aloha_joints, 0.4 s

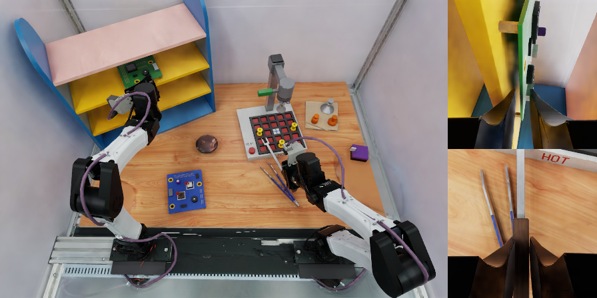R joints 22 60 22 -3 0 0, 257 -200 63, 70 29 -66, 38 -92 0, 16. L joints -9 92 65 18 -35 -96, 512 293 295, 89 44 -14, 12 7 99, 15. Camera -180 -12 966, 52 4 -85, 2 -100 -4
[-0.161, 1.601, 1.131, 0.311, -0.613, -1.684, 0.17, 0.386, 1.040, 0.380, -0.049, 0.003, -0.002, 0.18]

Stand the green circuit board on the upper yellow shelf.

[-0.168, 1.583, 1.108, 0.319, -0.620, -1.678, 0.17, 0.386, 1.045, 0.381, -0.039, 0.003, -0.002, 0.00]
